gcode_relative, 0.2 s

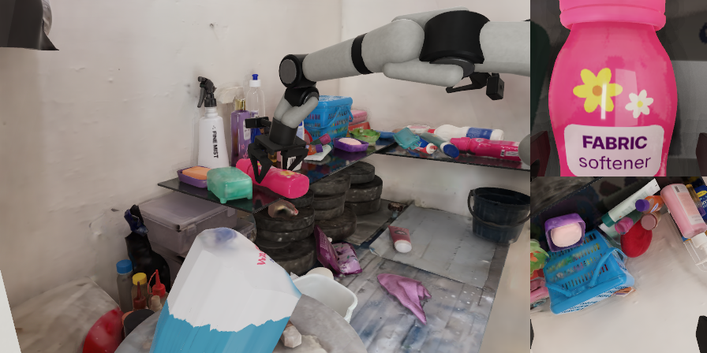R 300 -178 512, 79 2 -61, 26 89 38, 89. L 551 185 316, 30 -6 -95, -20 -98 0, 80. Camera 62 841 574, 58 -75 -31, -79 -61 0

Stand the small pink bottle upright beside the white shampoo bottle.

T1 G91 G1 X0.0 Y0.0 Z0.0 A0.0 B0.0 C0.0 S89.3
T2 G91 G1 X-0.5 Y0.1 Z-0.1 A0.0 B0.0 C0.0 S79.7
